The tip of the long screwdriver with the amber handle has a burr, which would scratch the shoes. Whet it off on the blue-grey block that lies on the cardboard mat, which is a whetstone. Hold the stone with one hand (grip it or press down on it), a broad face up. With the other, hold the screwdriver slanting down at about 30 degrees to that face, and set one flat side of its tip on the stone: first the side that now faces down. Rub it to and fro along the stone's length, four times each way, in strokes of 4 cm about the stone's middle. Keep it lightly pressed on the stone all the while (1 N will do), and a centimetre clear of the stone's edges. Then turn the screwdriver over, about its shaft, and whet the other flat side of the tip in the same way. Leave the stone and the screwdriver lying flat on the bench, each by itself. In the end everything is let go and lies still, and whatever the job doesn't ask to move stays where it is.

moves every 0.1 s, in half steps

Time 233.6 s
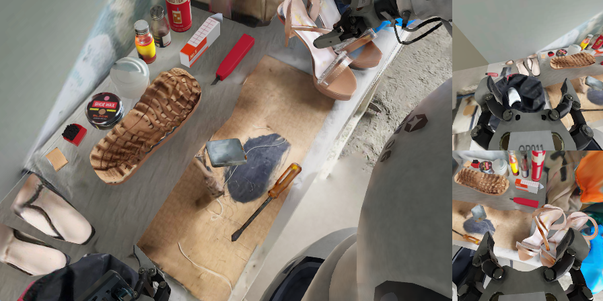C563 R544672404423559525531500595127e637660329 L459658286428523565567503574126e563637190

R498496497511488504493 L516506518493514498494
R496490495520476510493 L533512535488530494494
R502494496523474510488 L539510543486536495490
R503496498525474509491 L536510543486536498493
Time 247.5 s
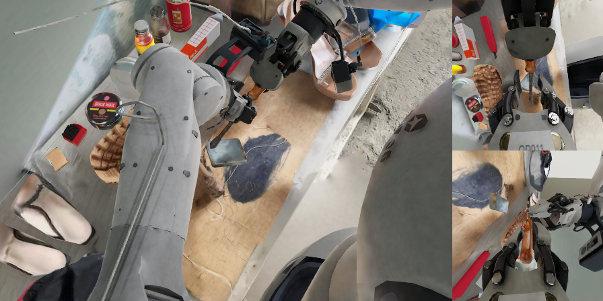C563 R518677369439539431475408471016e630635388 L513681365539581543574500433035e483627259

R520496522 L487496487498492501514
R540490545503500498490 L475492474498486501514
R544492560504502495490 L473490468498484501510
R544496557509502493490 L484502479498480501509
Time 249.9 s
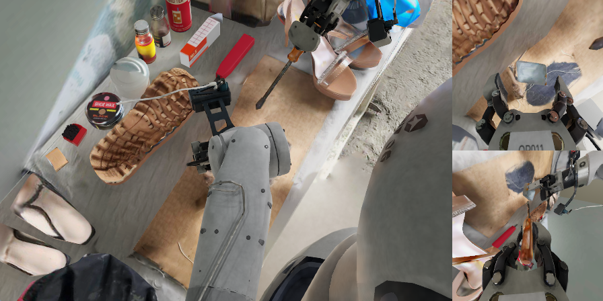C563 R537678391446560441460420455016e638619393 L502708357484586549595500530103e500646248

L503514498
L503514498
L502514499
L503516498
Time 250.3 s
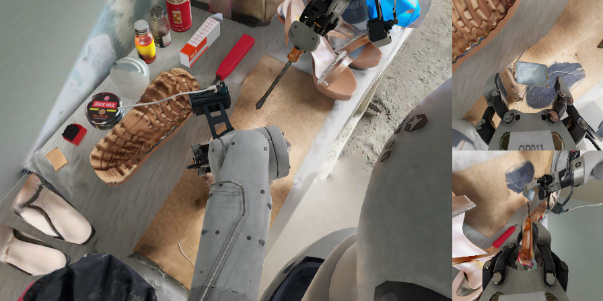C563 R537678391446560441460420455016e638619393 L502711357484586549595500530103e501647248

L504514499
L504514499
L503512498
L503508498
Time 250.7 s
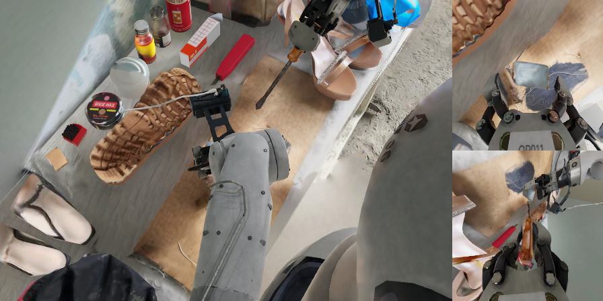C563 R537678391446560441460420455016e638619393 L502713357484586549595500530103e501647248

L503504498
hold
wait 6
L505498504
L508498507
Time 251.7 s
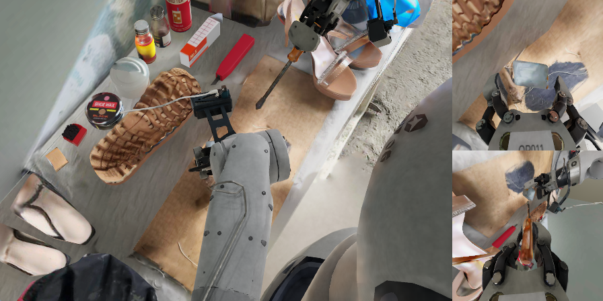C563 R537678391446560441460420455016e638619393 L503713356485586548596500530103e501647248

L506498505500500500460
L500500503498500501460
L498500501498500501460
L498498501500500500460
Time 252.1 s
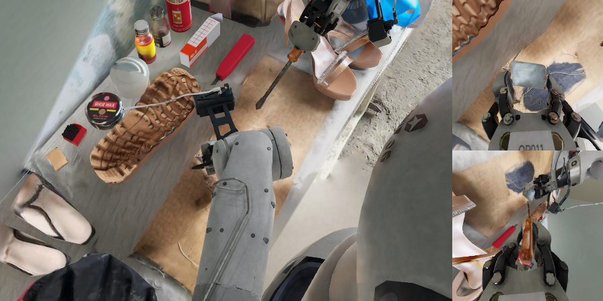C563 R537678391446560441460420455016e638619393 L504713357485586548596500529071e502647249

L498500501500500500460
L498500501500500500460
L498500501500500500460
L492492493500484500490
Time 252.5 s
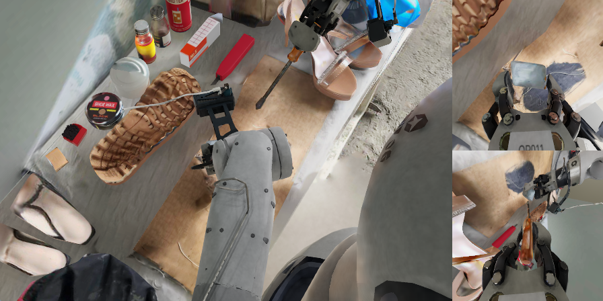C563 R537678391446560441460420455016e638619393 L503713357484586548595500531071e502647249

L487484487500468500490
L490486487500462500490
L494492489503462500490
L493496488503462500490
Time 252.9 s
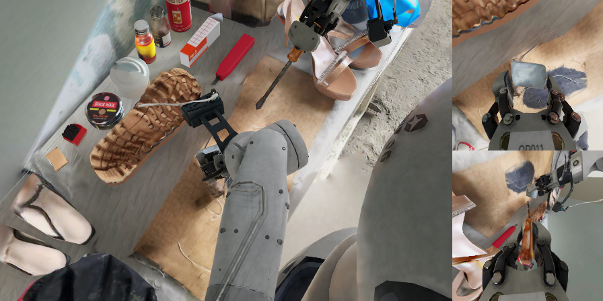C563 R537678391446560441460420455016e638619393 L500712353471586541583501556071e506649250

L492498486502462499490
L493504491502466499490e556522504
L491512489500470500490e566524504
L503514490499482496533
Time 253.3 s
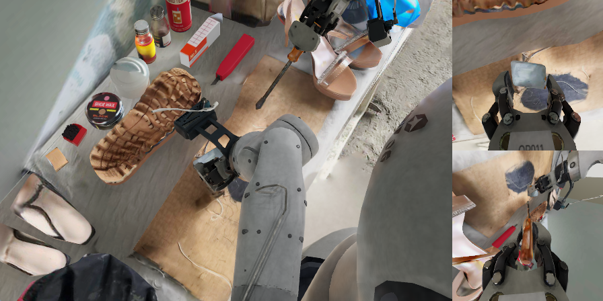C563 R537678391446560441460420455016e638619393 L499713351463586535569501572073e514653250

L500506497500494497533
L500502500500498500529
L500500500500498500511
hold
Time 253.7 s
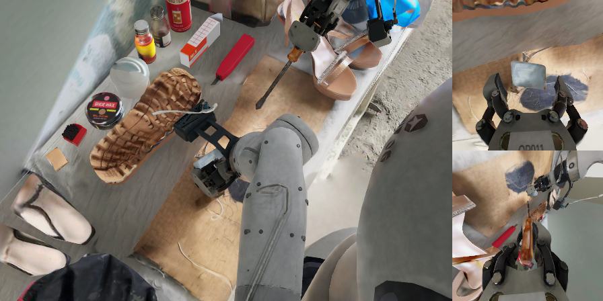C563 R537678391446560441460420455016e638619393 L499713351462586534568501573103e515653250

hold
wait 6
L500482500500518500500
L500466500500534500500
L494464502501540502500e474496472
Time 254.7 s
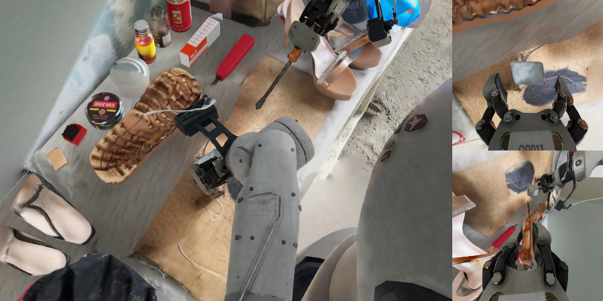C563 R537678391446560441460420455016e638619393 L499709351469587539579500562104e512652248

L495474504501540502500e479496473
L497488500500538500500
L494494499500538500500
L493496501501538502500
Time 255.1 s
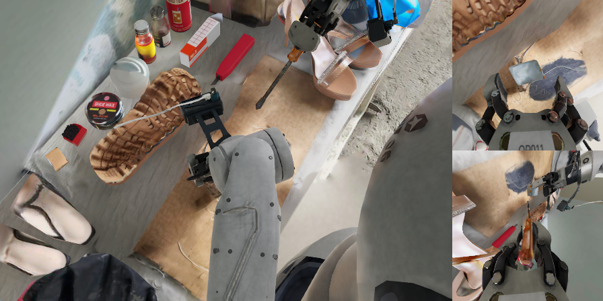C563 R537678391446560441460420455016e638619393 L500707351482587547593500537104e507651243

L492496499501538502500
L493498501501540502500
L493498501501540502500
L492500499500538503496
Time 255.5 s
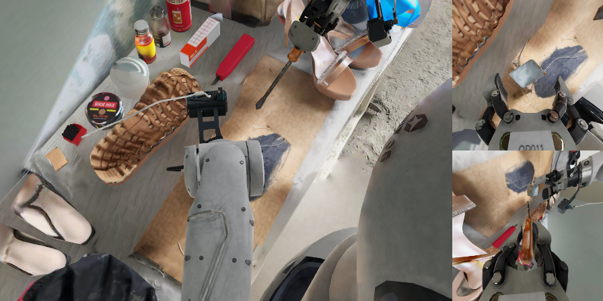C563 R537678391446560441460420455016e638619393 L500707351496586551600500508103e500648241

L492500499498538501500
L493500501500538500500
L492500499501538502500
L492500496500540503500
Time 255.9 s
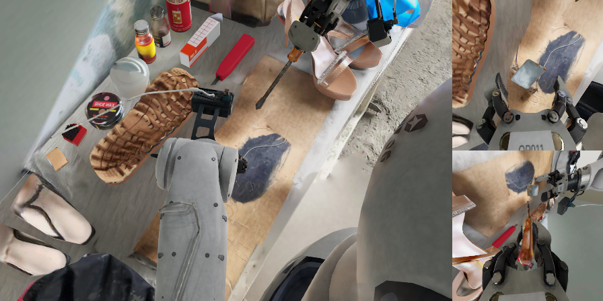C563 R537678391446560441460420455016e638619393 L500707351509586550599500484101e495645241

L493500498498540501500
L490500500498538501500e482482519
L492502499498538501500e485484519
L494502502500538500495
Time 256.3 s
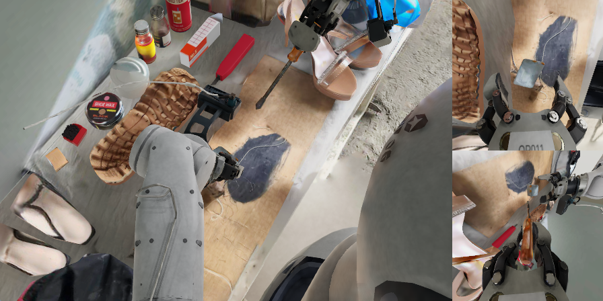C563 R537678391446560441460420455016e638619393 L500707351524586544588500452100e491640245

L493506501500538500495
L494514499501538502493
L494518499500536503495
L496514498498522501500e478470527
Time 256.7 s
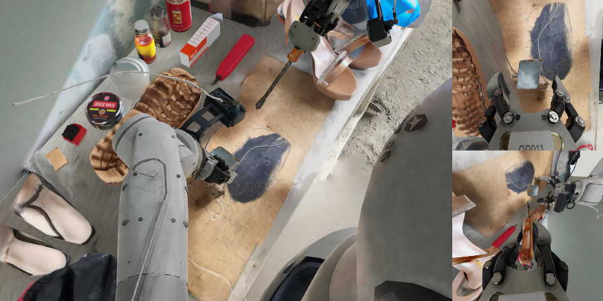C563 R537678391446560441460420455016e638619393 L500709351535586538573501432093e488636251

L496512501498516501495e477468523
L494516495498518501500
L496518495498520501500
L496516498498518501500
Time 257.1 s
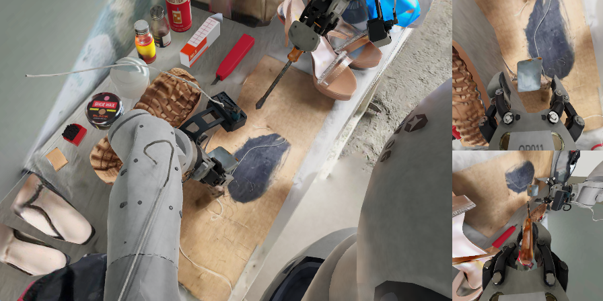C563 R537678391446560441460420455016e638619393 L500712351539586533563501423089e486632256

L497510500498510501500e484468525
L497504500e483472513
L489504493
L494502495
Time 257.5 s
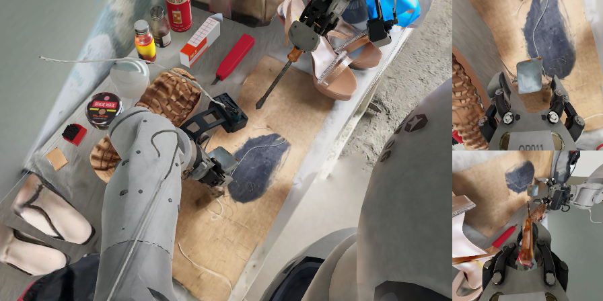C563 R537678391446560441460420455016e638619393 L500712351540586531561501421089e484628258

hold
hold
hold
L499500498500500500460
L500500500500500500460
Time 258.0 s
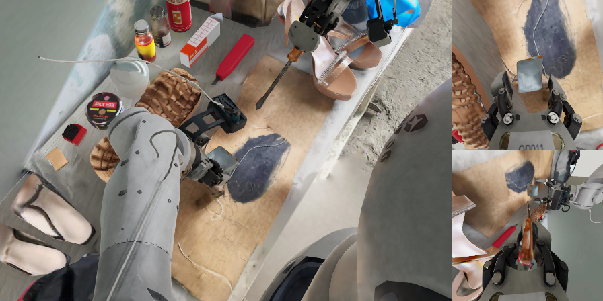C563 R537678391446560441460420455016e638619393 L499713351539586531561501421068e484628258

L500500500500502500460
L500500500500502500460
L500500500500500500460
L500500500500500500460
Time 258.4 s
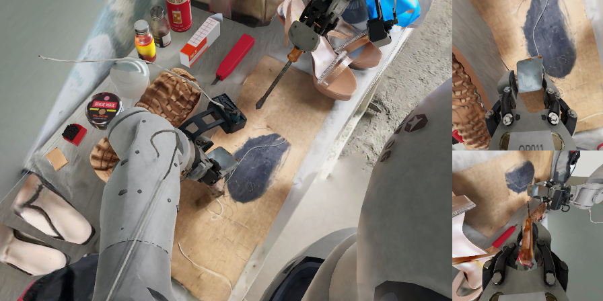C563 R537678391446560441460420455016e638619392 L499713351540586531561501421053e484628258

L501500502500500500460
R482502476 L503496500500490500490
R462506454 L503492500500482500490
R456504443 L503490500500482497490
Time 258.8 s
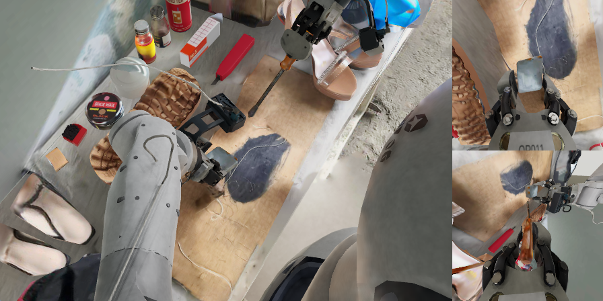C563 R533679387446561441459421455016e637621392 L499712350537587533566500425053e484629256

R458516449 L505494504503484498490e489492489
R462530454 L504502505502486499490e489490493
R467534455 L502508499498490501490
R481518472 L503504500
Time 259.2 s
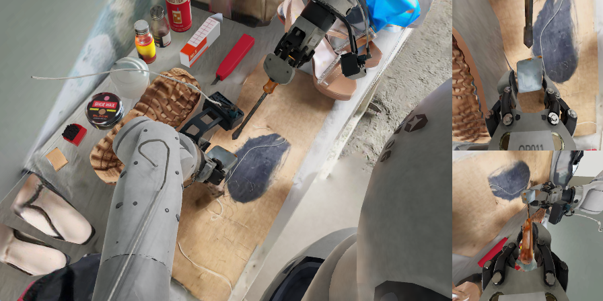C563 R526684378446560441459420455016e633629390 L499713351534587537574500432053e482628254

R483514478 L504502499
R481516482
R481518479
R486514485 Le492488503
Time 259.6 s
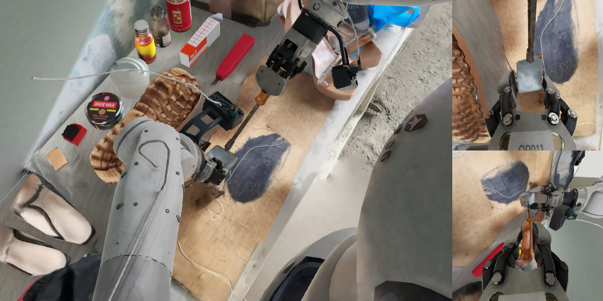C563 R522687373446560441460420455016e630633389 L499713351533586538574500433053e482628254

R489510489 Le491486505
R490508490
R494506495
R500508500
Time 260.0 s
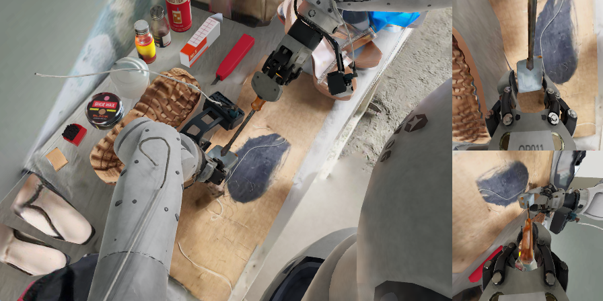C563 R520689371446560441460420455016e629635389 L499713351534586538574500433053e481627255

R504510505
R504514505e502492506
R506516505e502490506
R508514504
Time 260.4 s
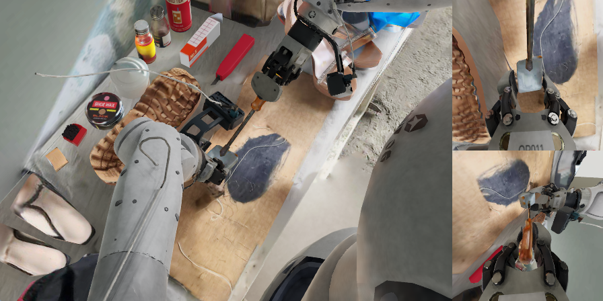C563 R520690372446560441460420456016e629634389 L499713351534586538574500433053e481627255

R507510502 Le492490503
R504508502 Le492490503
R504506502
R504506502
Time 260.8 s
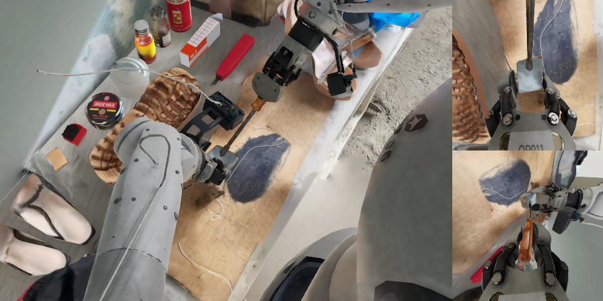C563 R521691372446560441460420455016e629634389 L499713351534586538574500433053e480625255

R503506500
R503506500
R503506500
R503504500
R503504500
R503504500
R503504500
R503504500
R503504500
R503502500
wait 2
R508500504503500500490
R513500507503502500490
R513506510
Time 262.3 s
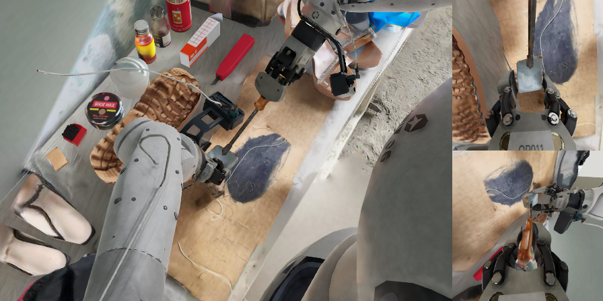C563 R522691373446561442460420455016e630633389 L499713351534586538574500433053e480625255

R513512513
R501510502
R494508489
R478506472
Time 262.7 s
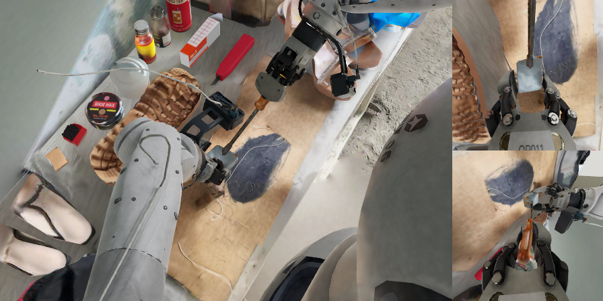C563 R521692373445560442460420455017e630633389 L499713351534586538574500433053e480625255

R464506457
R470506458
R479508466
R497510490
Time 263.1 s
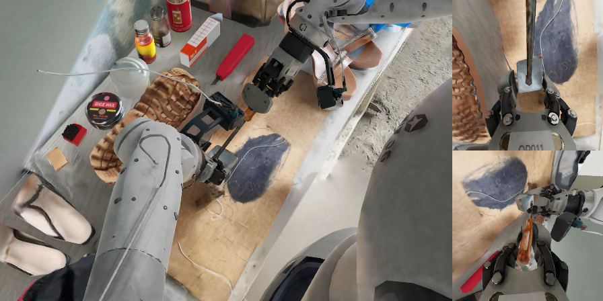C563 R516692367445560442460420455017e627636388 L499713351534586538574500433053e480625255

R509512508e502486509
R528512529e513474513
R542510544
R539508543
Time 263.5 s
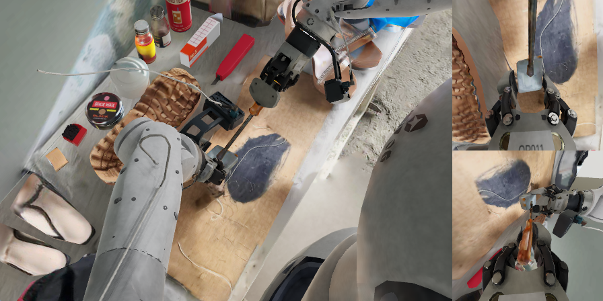C563 R520692371445559441461420455017e628633390 L499713351534586538574500433053e480625255

R530510535
R511506511
R498504494
R480504475
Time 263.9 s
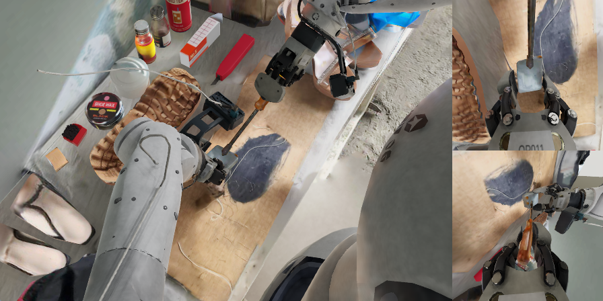C563 R521692373445560442460420455017e629632390 L499713351534586538574500433053e480625255

R465506459
R467506457
R477506464
R497510490
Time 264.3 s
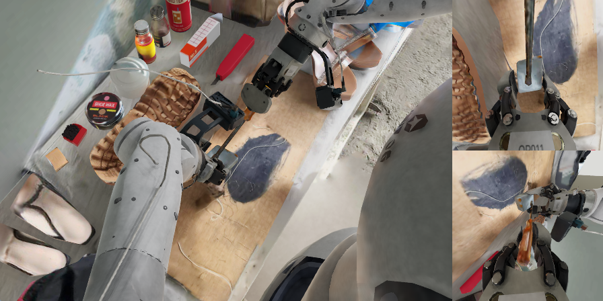C563 R516692367445560443460420455017e626635389 L499713351534586538574500433053e480625255

R512512509
R528512529
R542510544
R539508543
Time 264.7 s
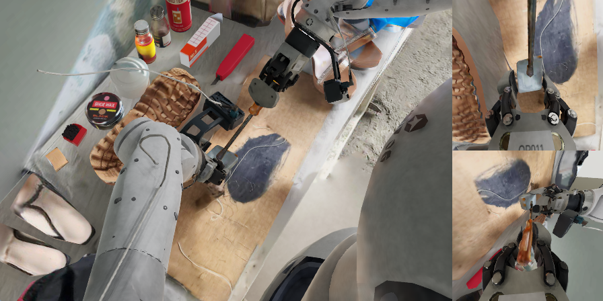C563 R520692371445559441461420455017e628633390 L499713351534586538574500433053e480625255

R531510537
R511506511
R497504492
R479504473
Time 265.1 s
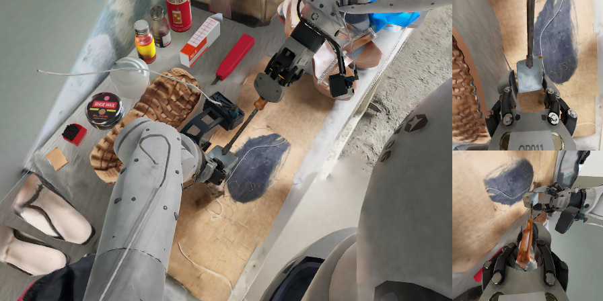C563 R521692373445560442460420455017e629632390 L499713351534586538574500433053e480625255

R465504459
R470506458
R477506464
R495510491
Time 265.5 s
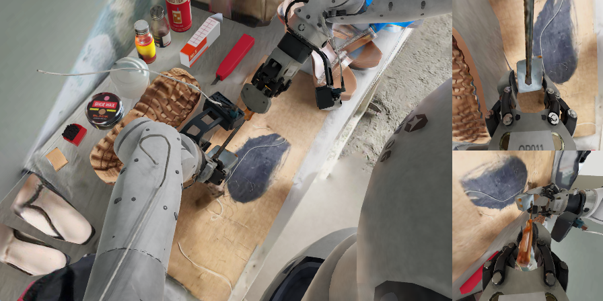C563 R515692367445560442460420455017e626635389 L499713351534586538574500433053e480625255

R510512510e502488506
R528510529e514476512
R540510545
R537508545
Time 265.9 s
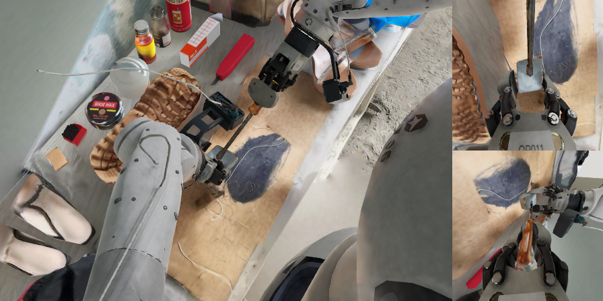C563 R519692370445559441461420455017e627632391 L499713351534586538574500433053e480625255

R530508535
R511506511
R497504492
R479504473
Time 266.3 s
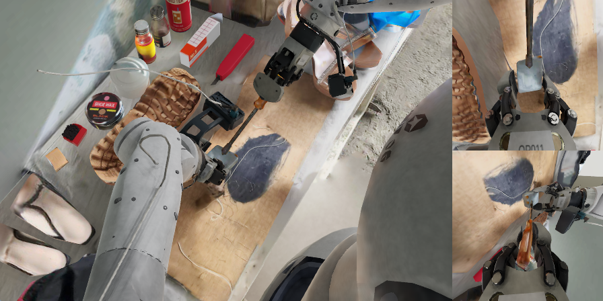C563 R521692373445560442460420455017e628631391 L499713351534586538574500433053e480625255

R465504459
R468506456
R479506463
R497508490
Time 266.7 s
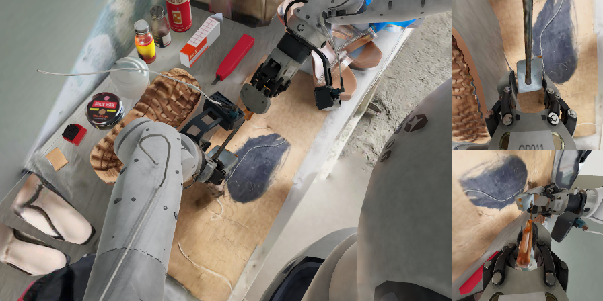C563 R515692367445560442460420455016e625634390 L499713351534586538574500433053e480625255

R510512510
R528510529
R542510544
R539508543
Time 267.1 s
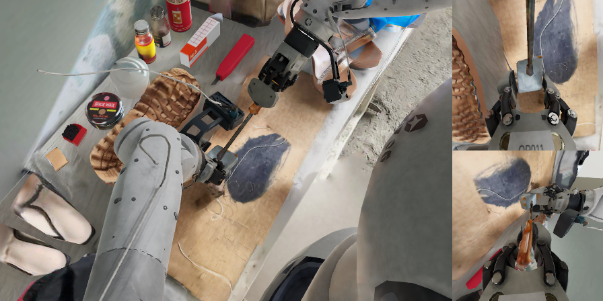C563 R519692371445559441461420455016e627632391 L499713351534586538574500433053e480625255

R528508536
R515472513
R505434496
R497442490476528476490
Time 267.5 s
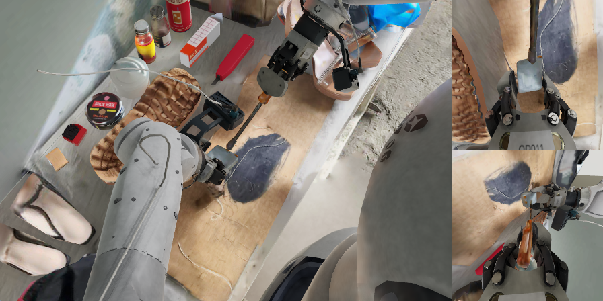C563 R522687373446561442453421460016e631628392 L499713351534586538574500433053e480625255

R494470495452554454490
R497494500443562443490
R496494498442562441490
R494494499442562441490
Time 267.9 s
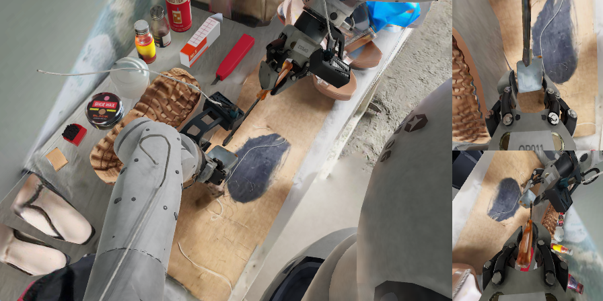C563 R522685372446561442421440511016e631629391 L499713351534586538574500433053e480625255

R496494501442564441490
R496492501443564443490e498468520
R502498503438570429490e495452529
R506500501426578418490e492452529
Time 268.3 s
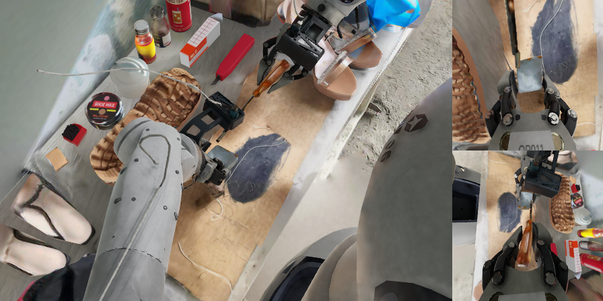C563 R520683373443558442421480558016e630628392 L499713351534586538574500433053e480625255

R512502499415588407490e491458525
R519504495403594395490e493464521
R525506490393600385490e494472515
R531506484385602382490e496482511
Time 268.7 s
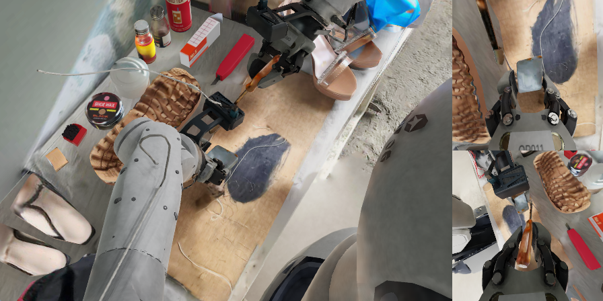C563 R517683376439559447454527584016e630625394 L499713351534586538574500433053e480625255

R534502476380602381490e498488507
R535498470380600385490
R529494470388594395490
R511502471423552436490
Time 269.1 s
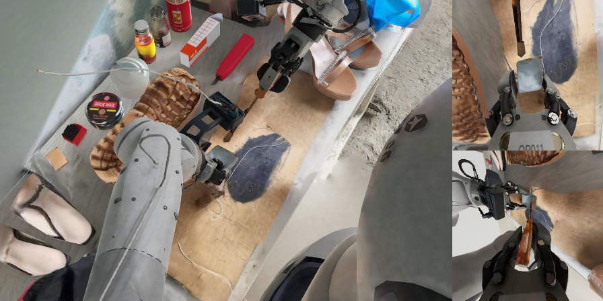C563 R520684374444559443531580552016e629624394 L499713351534586538574500433053e480625255

R495512481460514481490
R484516489482500503490
R489510496491500505490
R498508497
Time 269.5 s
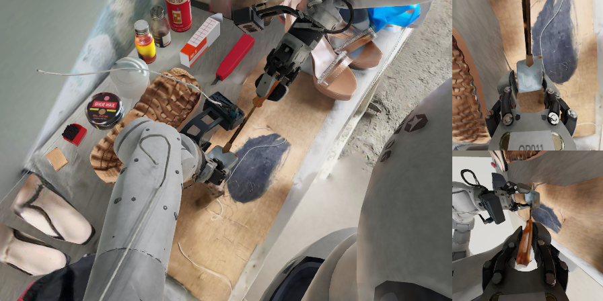C563 R518687372444553437535585540016e626629393 L499713351534586538574500433053e480625255

R501508502
R501508502
R500506500
R502506499
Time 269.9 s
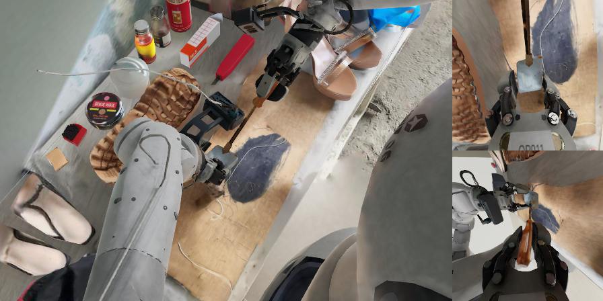C563 R519688373443552437534585540016e626629393 L499713351534586538574500433053e480625255

R504508499
R506512501
R506512501
R502508499
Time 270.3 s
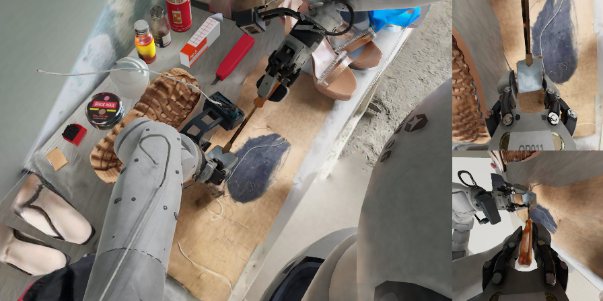C563 R519690374443552437534585540016e626630393 L499713351534586538574500433053e480625255

R502504496
R502502496
R500500497
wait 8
R502498499
R503498500
R509508508
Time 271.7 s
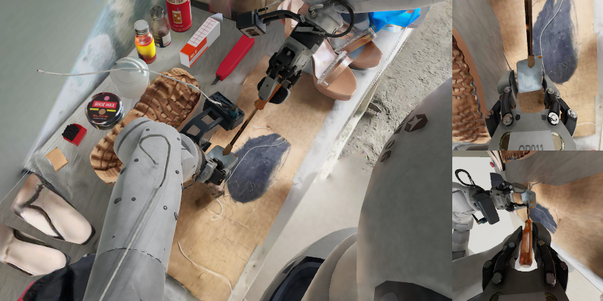C563 R520691373444552436534585539016e626630392 L499713351534586538574500433053e480625255

R513520517
R503518508
R493510491
R477504470
